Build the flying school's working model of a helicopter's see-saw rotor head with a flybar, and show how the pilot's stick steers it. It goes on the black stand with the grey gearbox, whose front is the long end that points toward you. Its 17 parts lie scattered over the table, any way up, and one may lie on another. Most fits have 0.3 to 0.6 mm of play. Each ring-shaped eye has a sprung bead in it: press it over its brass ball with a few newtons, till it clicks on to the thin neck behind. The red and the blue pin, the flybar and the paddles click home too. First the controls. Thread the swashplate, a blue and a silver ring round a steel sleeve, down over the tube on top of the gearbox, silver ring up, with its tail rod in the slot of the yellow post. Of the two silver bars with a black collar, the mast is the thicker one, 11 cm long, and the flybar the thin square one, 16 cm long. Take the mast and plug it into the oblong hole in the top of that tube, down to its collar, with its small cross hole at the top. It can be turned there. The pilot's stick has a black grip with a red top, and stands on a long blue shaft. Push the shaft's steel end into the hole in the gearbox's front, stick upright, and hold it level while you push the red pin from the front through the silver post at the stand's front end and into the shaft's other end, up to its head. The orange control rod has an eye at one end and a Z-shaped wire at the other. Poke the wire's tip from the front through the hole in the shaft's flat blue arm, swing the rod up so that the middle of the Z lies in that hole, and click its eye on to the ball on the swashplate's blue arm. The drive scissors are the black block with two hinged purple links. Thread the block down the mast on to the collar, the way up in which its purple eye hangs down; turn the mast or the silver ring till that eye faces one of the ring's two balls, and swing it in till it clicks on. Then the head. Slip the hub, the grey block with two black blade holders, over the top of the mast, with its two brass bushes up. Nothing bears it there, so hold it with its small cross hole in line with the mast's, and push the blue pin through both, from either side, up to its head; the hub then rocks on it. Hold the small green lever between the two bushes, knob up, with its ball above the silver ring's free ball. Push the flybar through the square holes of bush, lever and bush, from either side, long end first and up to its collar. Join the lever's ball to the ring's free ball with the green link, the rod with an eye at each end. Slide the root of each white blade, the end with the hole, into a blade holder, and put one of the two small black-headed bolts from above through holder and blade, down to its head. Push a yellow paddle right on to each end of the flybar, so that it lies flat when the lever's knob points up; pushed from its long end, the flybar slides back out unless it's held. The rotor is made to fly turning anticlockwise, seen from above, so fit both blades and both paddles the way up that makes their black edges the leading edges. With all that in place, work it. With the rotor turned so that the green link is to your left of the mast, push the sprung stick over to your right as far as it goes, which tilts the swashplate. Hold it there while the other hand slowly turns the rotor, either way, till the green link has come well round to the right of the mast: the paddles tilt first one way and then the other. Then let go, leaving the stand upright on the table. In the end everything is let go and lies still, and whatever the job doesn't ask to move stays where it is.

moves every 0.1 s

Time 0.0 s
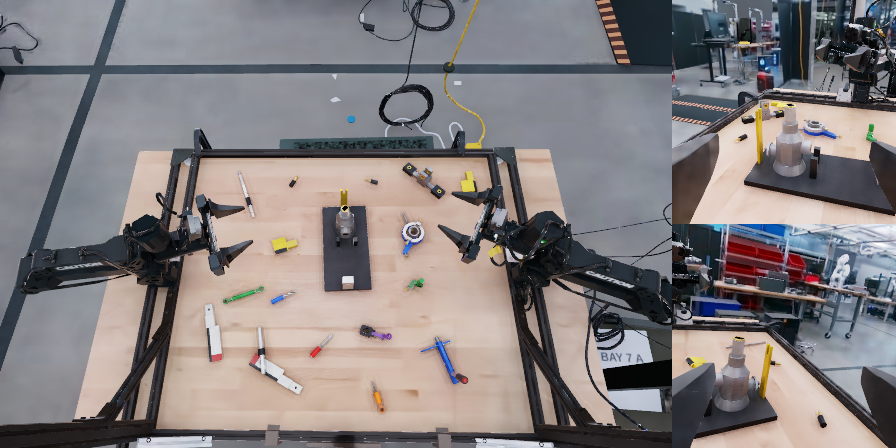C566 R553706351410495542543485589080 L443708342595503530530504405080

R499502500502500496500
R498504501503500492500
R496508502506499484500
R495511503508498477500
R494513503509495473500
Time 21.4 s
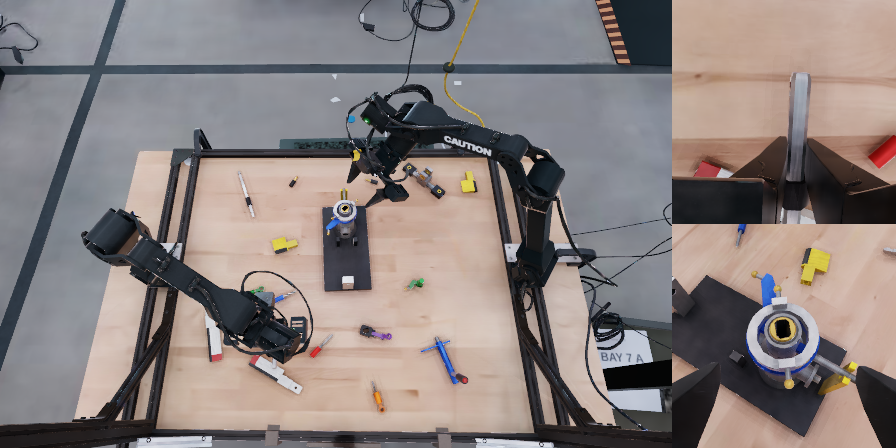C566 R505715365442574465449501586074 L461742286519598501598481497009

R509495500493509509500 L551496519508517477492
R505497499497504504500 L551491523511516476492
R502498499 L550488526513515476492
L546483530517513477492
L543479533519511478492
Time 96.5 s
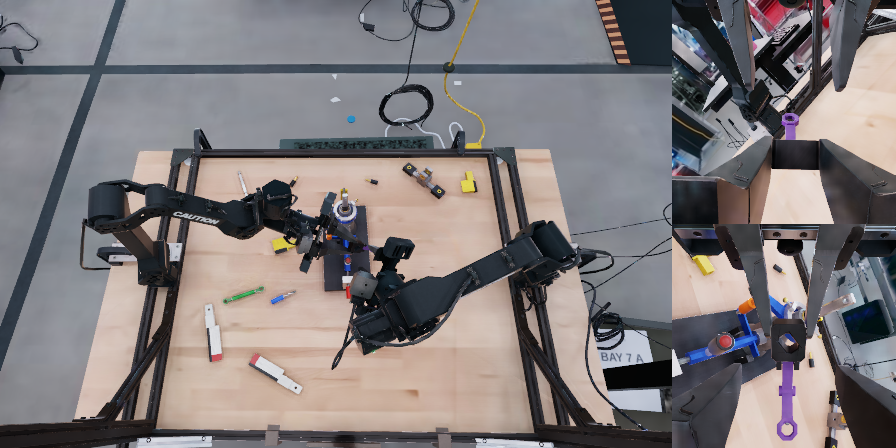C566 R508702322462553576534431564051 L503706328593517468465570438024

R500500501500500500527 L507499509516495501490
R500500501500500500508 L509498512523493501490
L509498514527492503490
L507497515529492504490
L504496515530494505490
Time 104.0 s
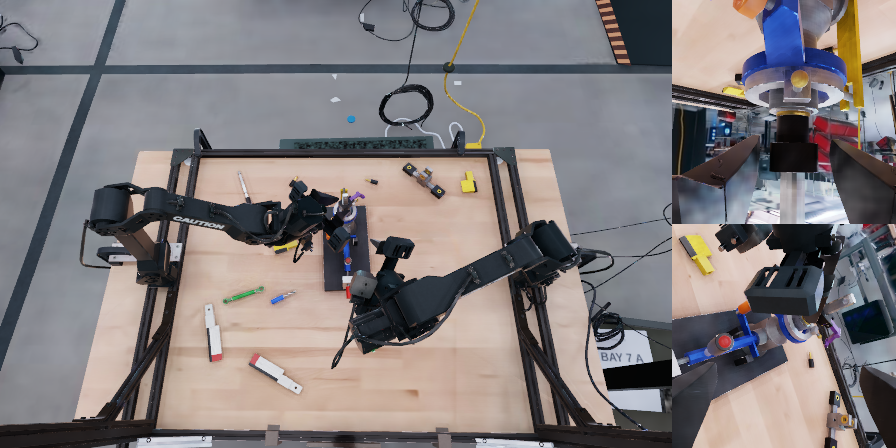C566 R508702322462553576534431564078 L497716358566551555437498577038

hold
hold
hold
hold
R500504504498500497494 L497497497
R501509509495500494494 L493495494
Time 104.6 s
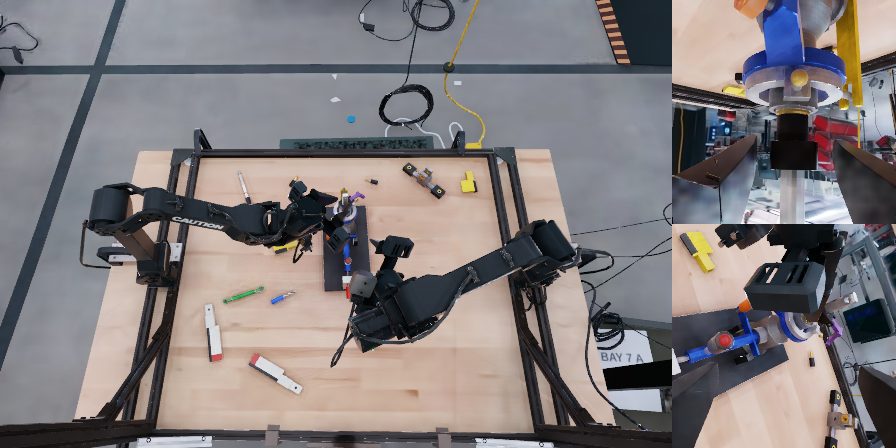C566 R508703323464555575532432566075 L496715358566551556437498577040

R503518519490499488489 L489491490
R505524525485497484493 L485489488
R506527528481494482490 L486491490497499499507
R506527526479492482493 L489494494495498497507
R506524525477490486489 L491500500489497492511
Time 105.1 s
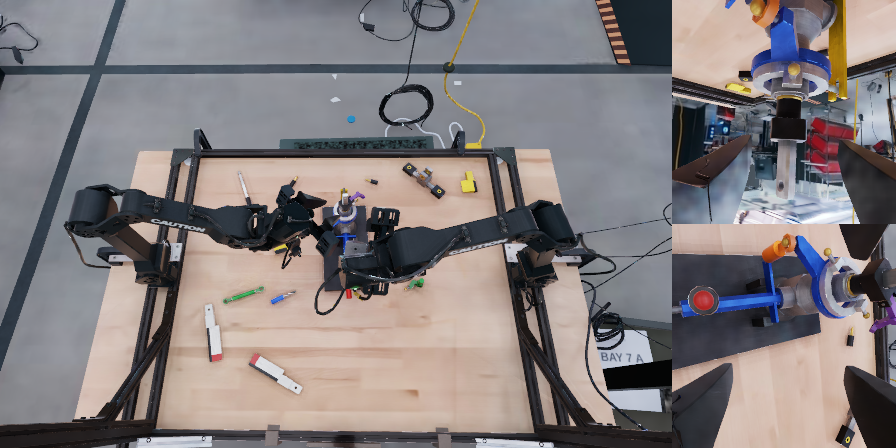C566 R511715335478583551509449586059 L490711354566551555435503576047

R506520523476488489492 L493503502484496488507
R504514520476485495489 L492504505479495485510
R504510520477483498493 L491504504476495484507
R503503519478482504490 L490505504475494483511
R501498518479482508493 L490504503474495483507
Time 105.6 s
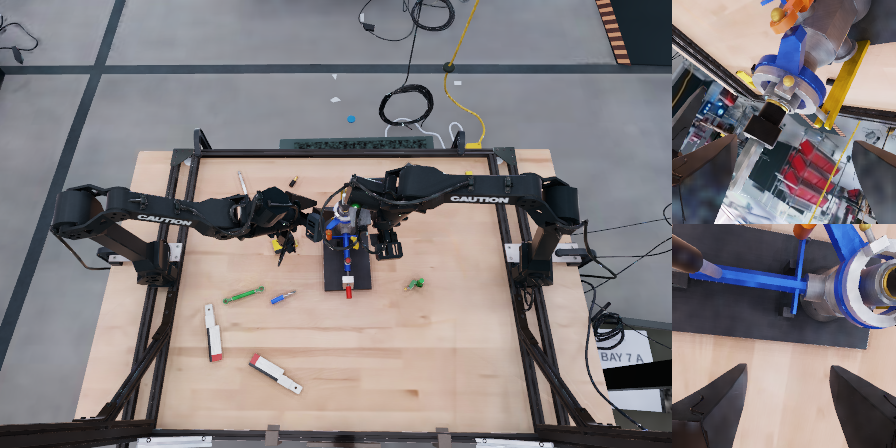C566 R513720345475596512486484598045 L486714356574552543434543562061

R501493518482482512489 L488503501473495483510
R501489518485482515493 L487501501473495484507
R502487516489484516491 L487501499474496485511
R502486515491486516495 L487500499474496485507
R501489515495489512500 L489501499476497487506
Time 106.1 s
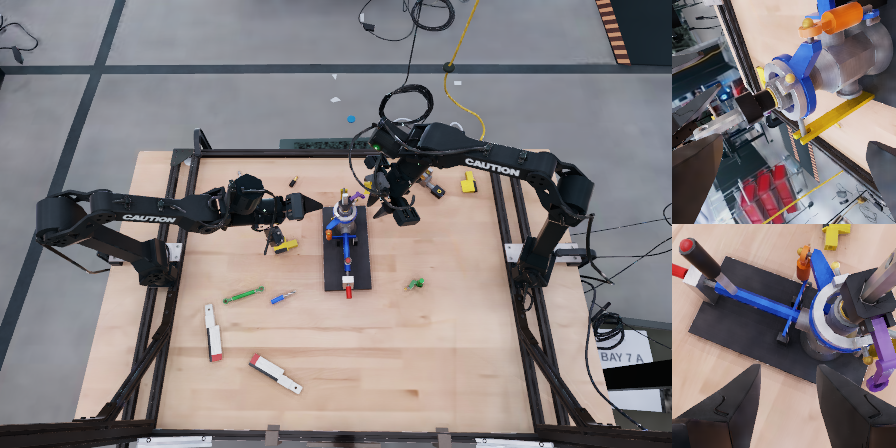C566 R513714354452584476458502591030 L478715356585545526449583523077

R500492515498491507500 L492501499478498488500
R498498520502490501500 L500500501479498489500
R497501526503489498500 L507500504479498490500
R497504529504489496500 L513501507476499490500
R498505529504489495500 L515503509474500489500
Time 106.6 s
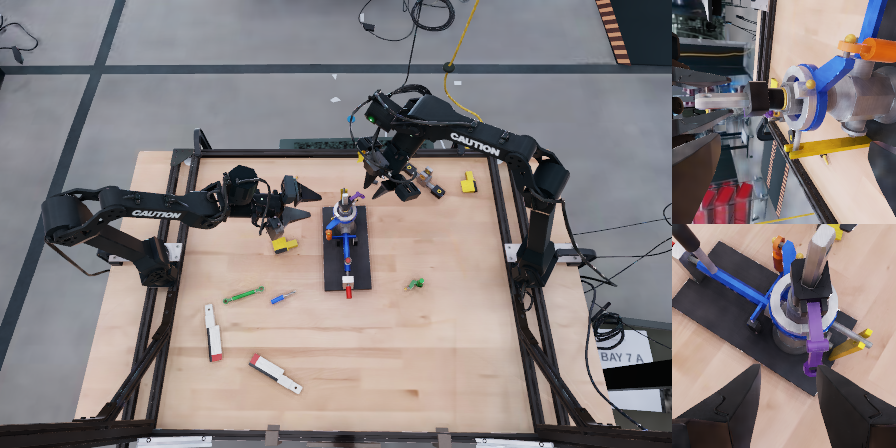C566 R511714366456585470443500582030 L481716358592536513465593487078

R500505520503492496500 L515504511472500488500
R500503513502494498500 L513505511471501489500
R500502506 L509506511470502490500
R500500502 L507508512470503491500
L503508511472504492500
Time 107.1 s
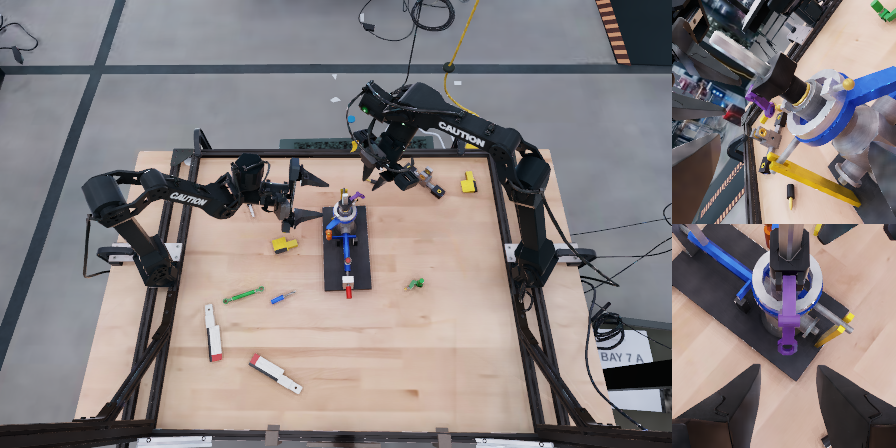C566 R511715371461586469437499578030 L486720364597522496480579441078

L501508509474504494500
L500506507482503496500
L500505505489502498500
L500502502496501499500
hold
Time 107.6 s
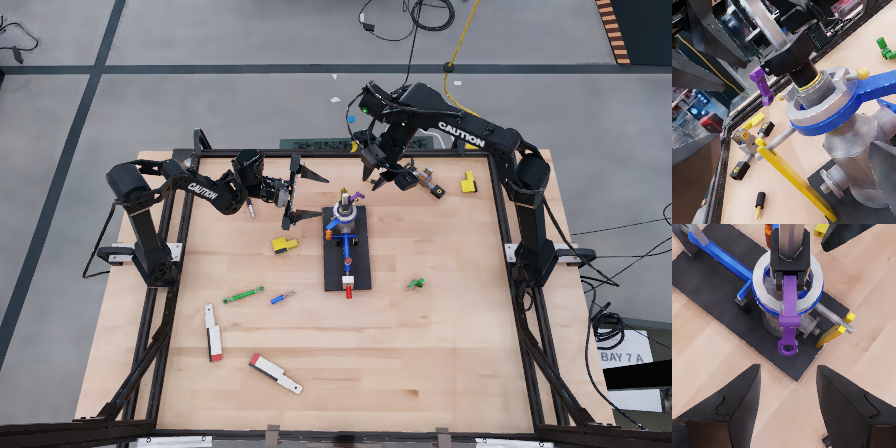C566 R511715371461586468437500578030 L486723367598515489481564425078

hold
hold
R498505499
R495509497
R494513495499499500500
R494514495
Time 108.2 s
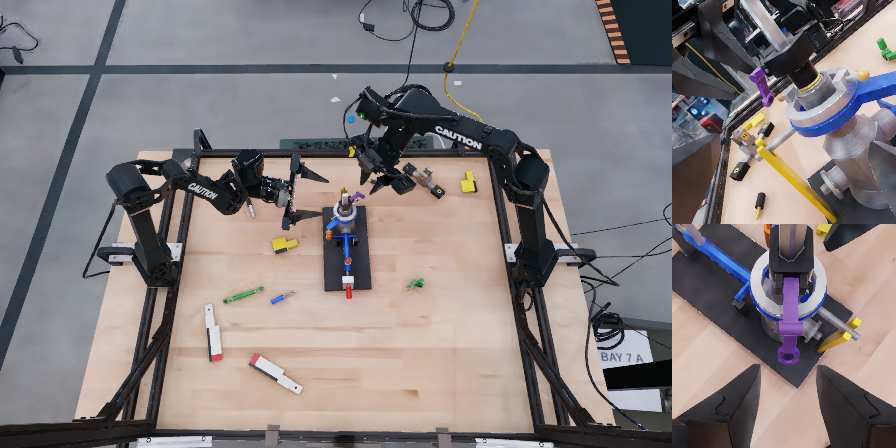C566 R510718370461586468437500577030 L486723366598515489482564425078

R495512497
R496509498
R496508497
R498507498
R498504499
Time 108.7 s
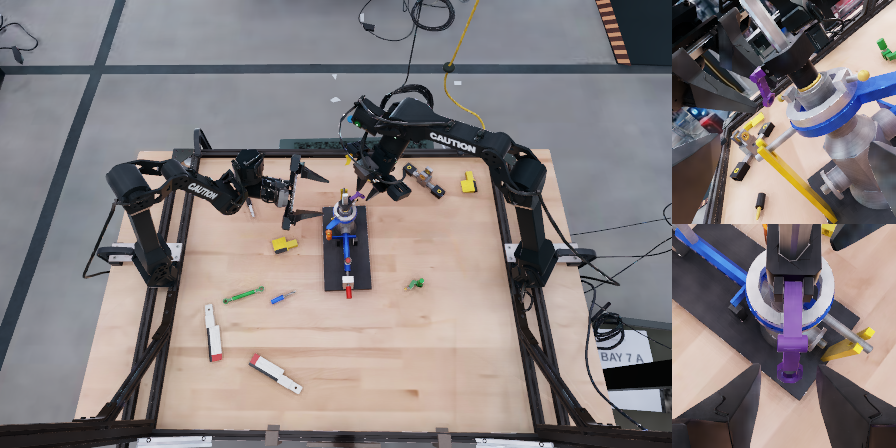C566 R508723368461586467436500577030 L486723366598515489482564425078

R499504499
R499502499500499500469
R500502500500499500469
R500500501500500500482
R500500500500500500487
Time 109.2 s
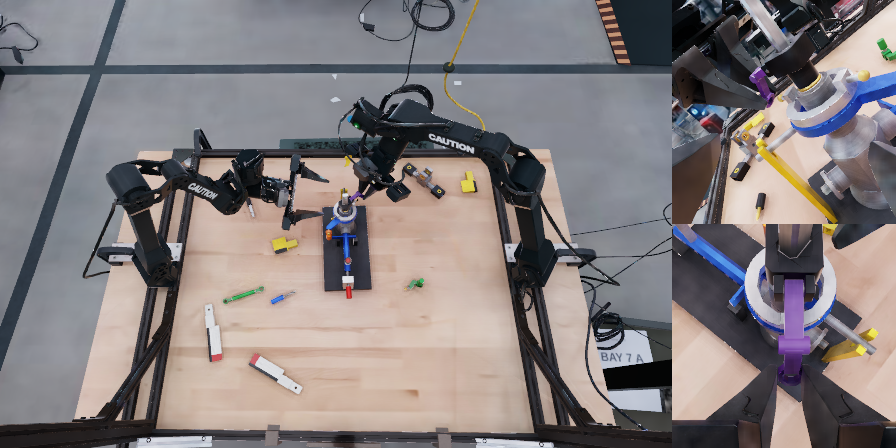C566 R508723368461586467436500577013 L486723367598515489482564425078

R500500500500500500487
R500500500500500501487
R500501499499500502490
R499500499497500504490
R498500498494500508490
R497501498491500511490
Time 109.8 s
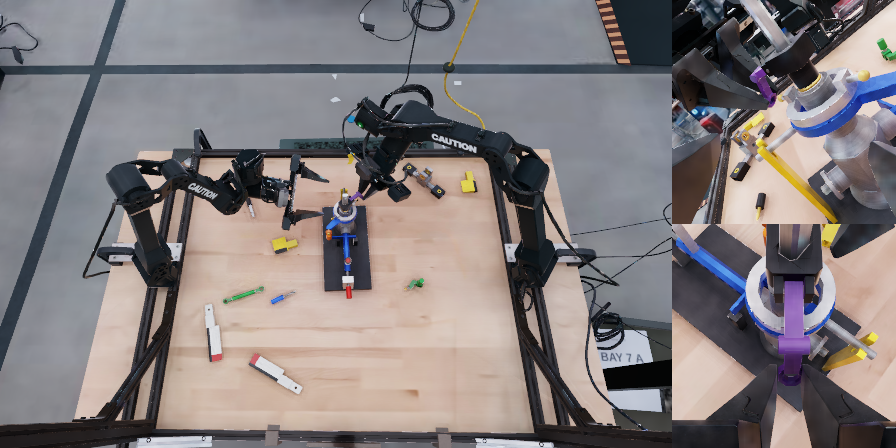C566 R507724368455581463437500577013 L486723367598515489482564425078

R497501497490499512490
R497501497490499512490
R498501498493499509490
R498500499495500506490
R499500499498500503490
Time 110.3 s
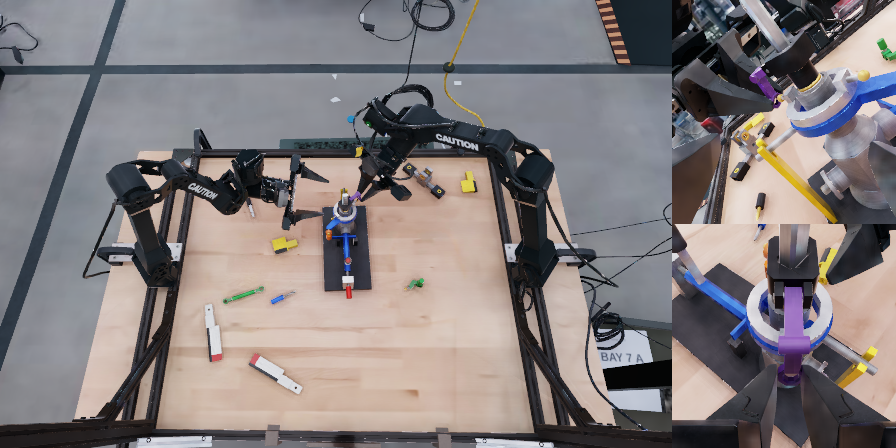C566 R506724367444568453436500577013 L486723367598515489482564425078

hold
hold
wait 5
R501500500
R500500499498500502490
R499500499497500504490
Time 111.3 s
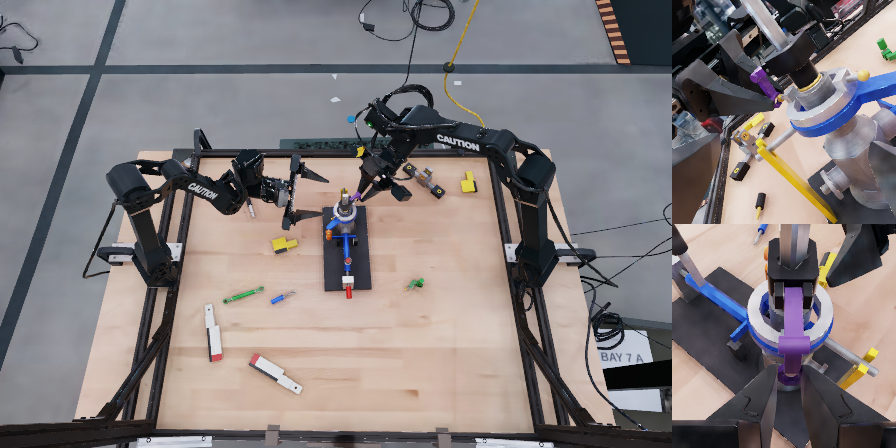C566 R506724366443567452436500577013 L486723367598515489482564425078

R498499498494500508490
R498500498491500510490
R497500496489499513490
R497500497489499514490
R497501497489499514490
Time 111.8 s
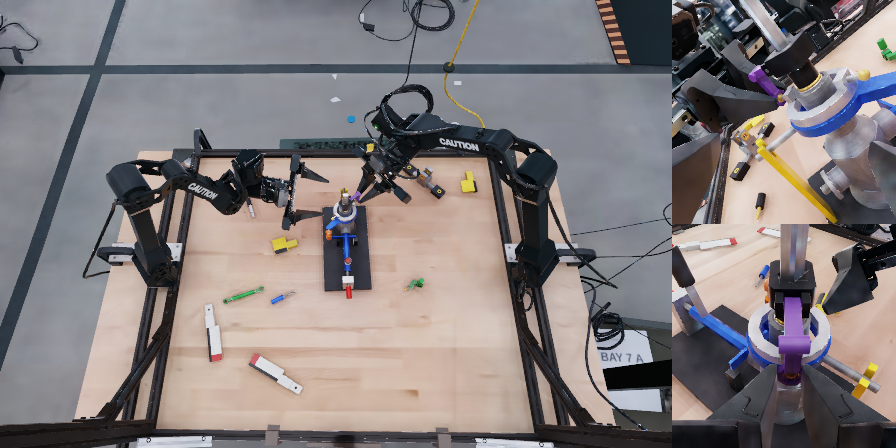C566 R504724365431545443436499577013 L486723367598515489482564425078

R497501496489499513490
R497500497489499513490
R497500497489499512490
R498500498492500509490
R499500498495500506490
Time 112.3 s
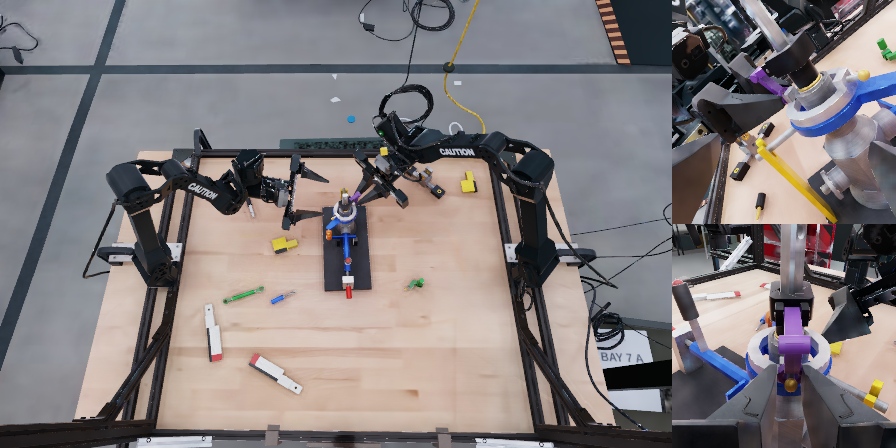C566 R503724364425521438436500577013 L486723367598515489482564425078

R500500500498500502490
hold
hold
hold
hold
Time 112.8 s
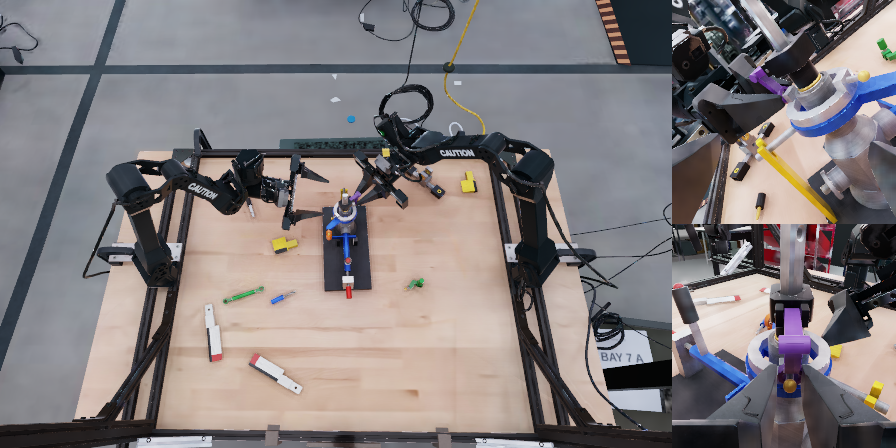C566 R503723364424519437436500577013 L486723367598515489482564425078

hold
hold
R500501500500500500514
hold
hold
R500500500500500500492
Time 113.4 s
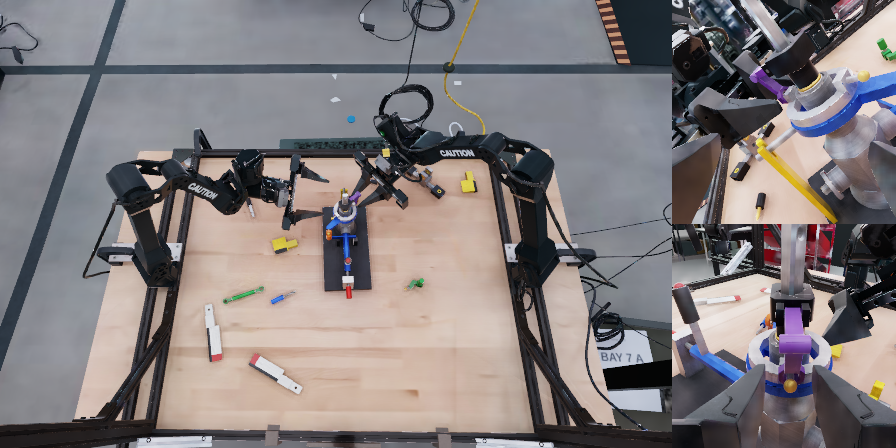C566 R503723364424519437436500577024 L486723367598515489482564425078

R500501500500500500491
R500501500500500500494
hold
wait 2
R500499499500502500500
R501500499500505500500
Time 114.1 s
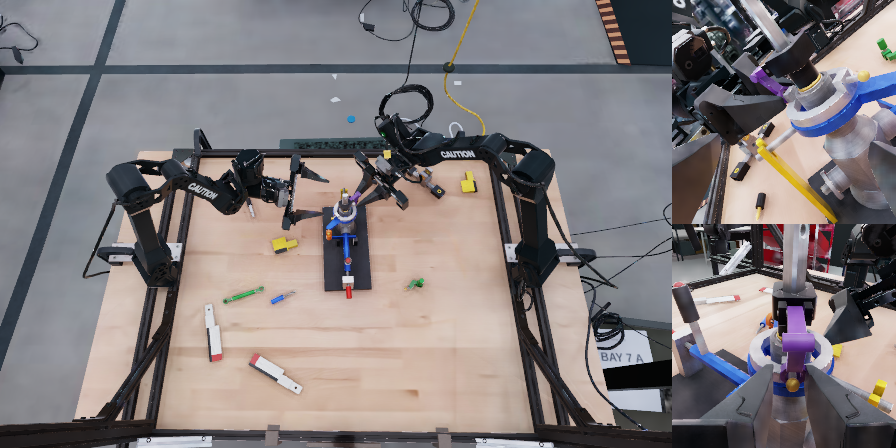C566 R503724363424519438437500577017 L486723367598515489482564425078

R501500498499510500500
R502500497499514501500
R502500496499517501500
R502500496500518500500
R502499496500518500500
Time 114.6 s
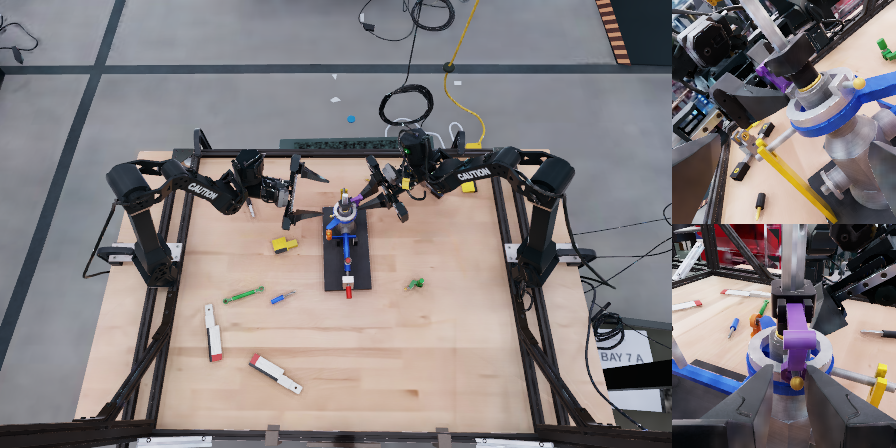C566 R504724362412520457457501590017 L486723366598515489482564425078

R502499496499518501500
R501498496499518501500
R501498496499518501500
R501498496500517501500
R501499496499516501500
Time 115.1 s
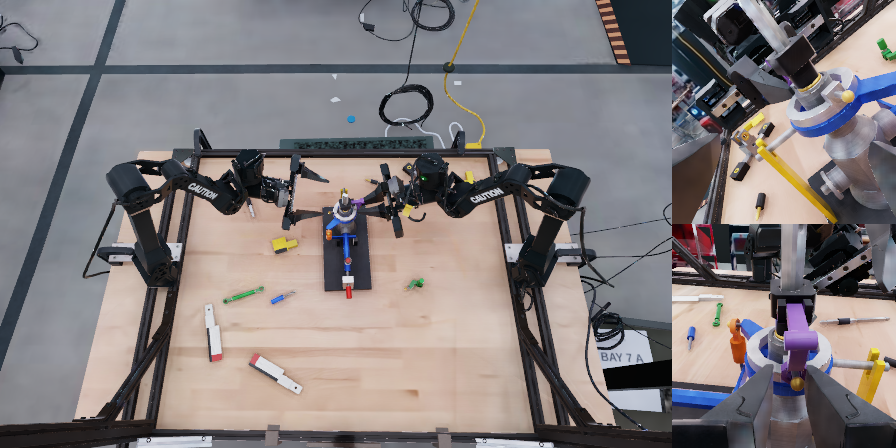C566 R504724360403520488488500599017 L486723366598515489482564425078

R501499497499512501500
R501498497499511501500
R501497497499513501500
R500498497499510501500
R501499499499507501500
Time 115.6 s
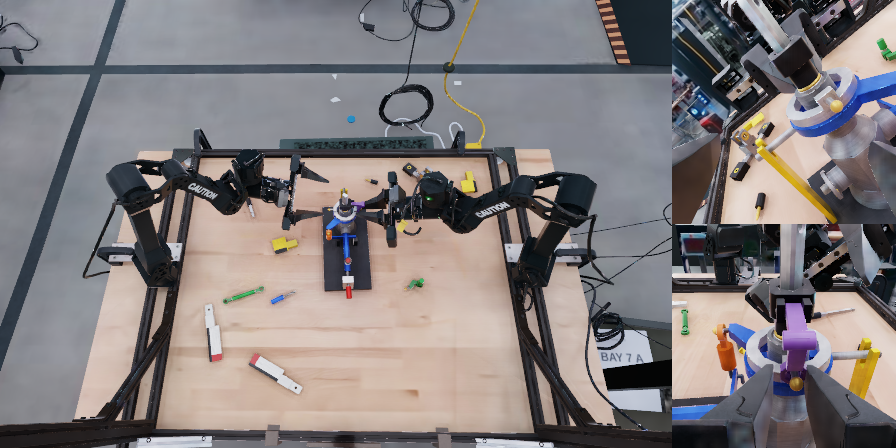C566 R504724359402520507507500600017 L486723366598515489482564425078

R501498498500505501500
R501499499500504500500
hold
R500498500
R500498500
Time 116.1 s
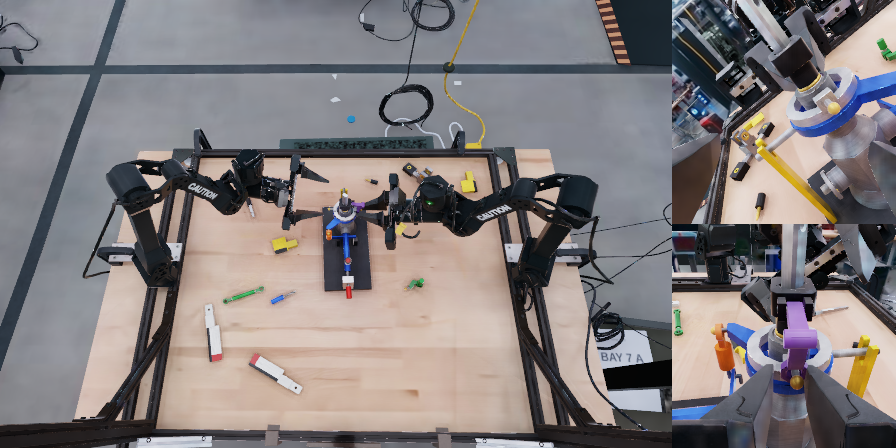C566 R505724359403521511511500599017 L486723366598515489482564425078

R500498500
hold
hold
hold
R503499499
R506499499
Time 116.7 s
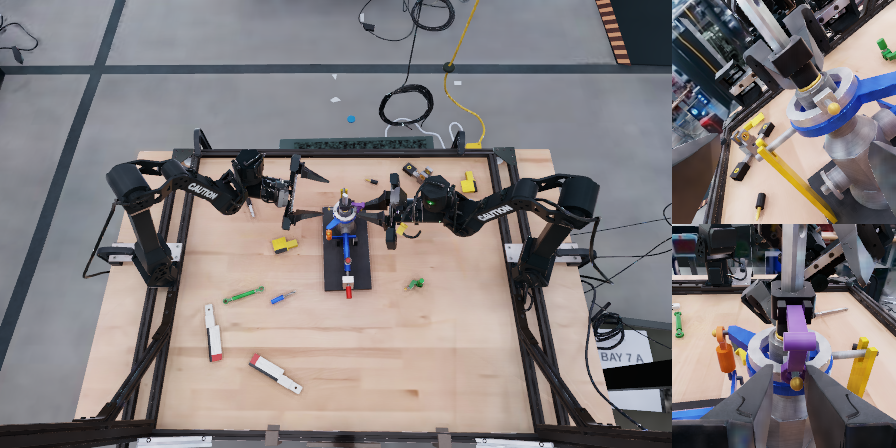C566 R505724358403520511511500599017 L486723366598515489482564425078

R513498499500500500513
R519497499500500500513
R522498501500501499511
R522499505500503498500
R522504514499506495505
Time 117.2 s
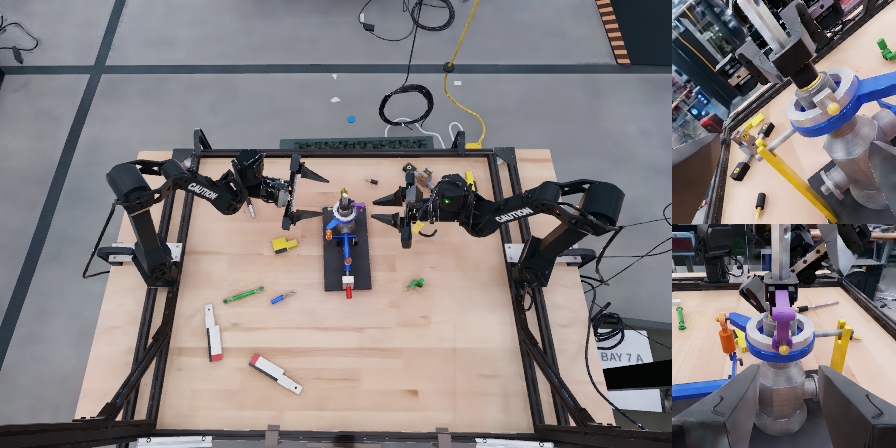C566 R514723359403521512513501599032 L486723366598515489482564425078

R523509521498509493500
R531514529497513490506
R537516532497515488500
R543519532495516487505
R546520529494517487500
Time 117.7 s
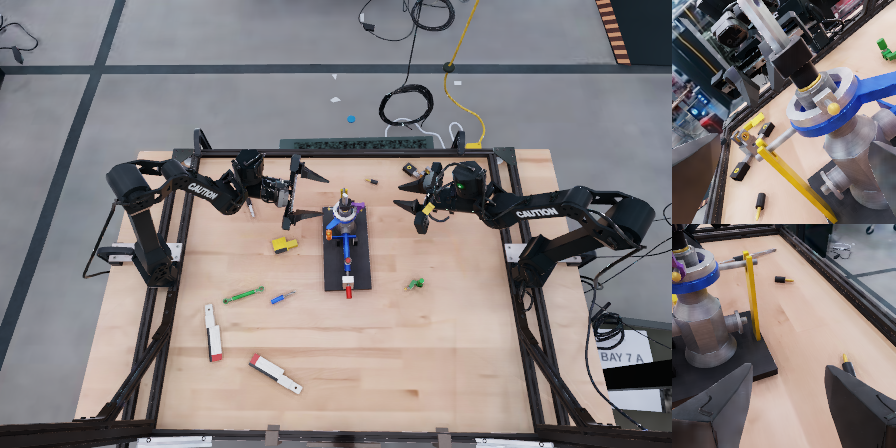C566 R533730374415541533537502593040 L486723366598515489482564425078

R550521525494517487505
R552521520494517486500
R554521514493517486506
R553520509492516487500
R549520504492514489500
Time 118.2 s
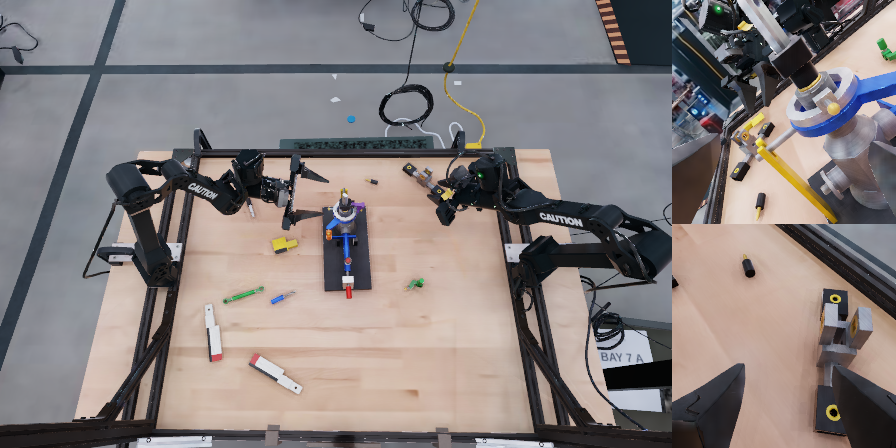C566 R556739381437561547561501580047 L486723366598515489482564425078

R544517501493513490500
R530511499495509493500
R519507499497506496500
R508503500
R503501500
